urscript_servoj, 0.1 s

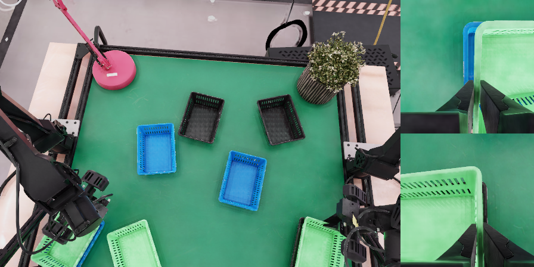R joints 75 64 38 -49 29 88, -178 -324 92, -9 53 -84, 95 -22 -23, 5. L joints -45 81 52 -56 13 -24, -202 319 91, -22 8 -97, -90 36 23, 5. Camera -235 12 878, 34 2 -94, 8 -100 1
servoj([1.3070, 1.1232, 0.6645, -0.8582, 0.5016, 1.5285]) # right
rq_move(239) # right
servoj([-0.7822, 1.4137, 0.9086, -0.9716, 0.2196, -0.4167]) # left
rq_move(240) # left

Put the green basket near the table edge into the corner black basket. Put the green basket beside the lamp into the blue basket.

servoj([1.3104, 1.1419, 0.6240, -0.8032, 0.5033, 1.5383]) # right
rq_move(255) # right
servoj([-0.7820, 1.4294, 0.8698, -0.9184, 0.2204, -0.4179]) # left
rq_move(255) # left
